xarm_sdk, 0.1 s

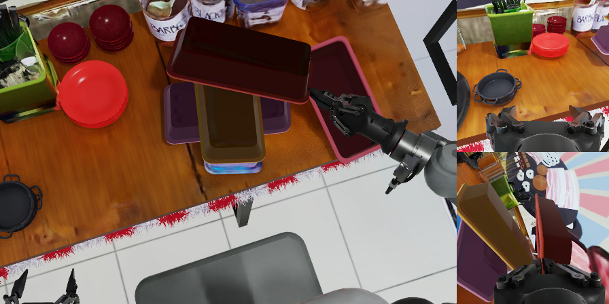R 464 -265 210, 76 65 -3, 29 -30 91, 6. L 296 319 129, 78 -24 -58, -29 -96 0, 89. Camera 134 9 1248, 24 -8 -97, -31 -95 0
right.set_servo_cartesian([464.3, -265.5, 209.6, 91.7, -24.3, 129.6])
right.set_gripper_position(55)
left.set_servo_cartesian([295.9, 318.6, 129.1, 179.6, -54.6, -16.6])
left.set_gripper_position(850)

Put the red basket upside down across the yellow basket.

right.set_servo_cartesian([477.2, -256.1, 201.2, 90.2, -6.5, 138.1])
right.set_gripper_position(0)
